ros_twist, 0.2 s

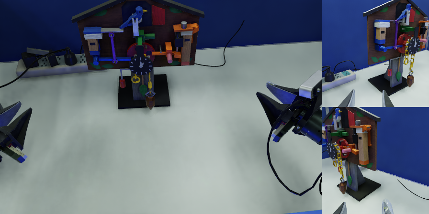R 375 -239 187, 77 63 9, 63 -78 0, 34. L 372 264 184, 79 -59 14, -60 -80 -1, 27. Camera -43 22 618, 68 -6 -73, -9 -100 0

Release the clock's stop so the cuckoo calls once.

right_twist: {linear: {x: 0.000, y: 0.000, z: 0.000}, angular: {x: 0.00, y: 0.00, z: 0.00}}
right_gripper: {position: 0.034}
left_twist: {linear: {x: -0.015, y: 0.020, z: 0.013}, angular: {x: 0.02, y: -0.03, z: -0.03}}
left_gripper: {position: 0.028}
